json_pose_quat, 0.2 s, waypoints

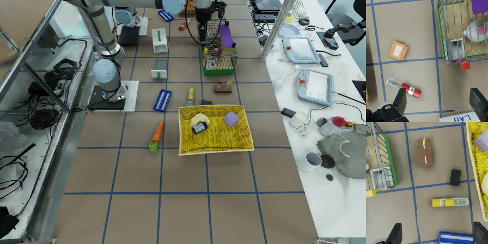R 529 -294 361, 10 -7 -99, -10 -99 6, 88. L 541 258 350, 11 1 -99, -8 -100 -2, 80. Camera 428 -1120 979, 0 50 -87, 100 0 0
{"right": {"position": [0.529, -0.294, 0.361], "rotation": [0.030, 0.997, -0.050, 0.050], "gripper": 0.088}, "left": {"position": [0.541, 0.258, 0.350], "rotation": [0.010, -0.998, 0.041, -0.055], "gripper": 0.080}}

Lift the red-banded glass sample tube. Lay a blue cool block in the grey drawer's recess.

{"right": {"position": [0.491, -0.312, 0.316], "rotation": [0.025, 0.996, 0.069, 0.044]}, "left": {"position": [0.527, 0.286, 0.306], "rotation": [0.008, -0.979, 0.200, -0.048], "gripper": 0.052}}
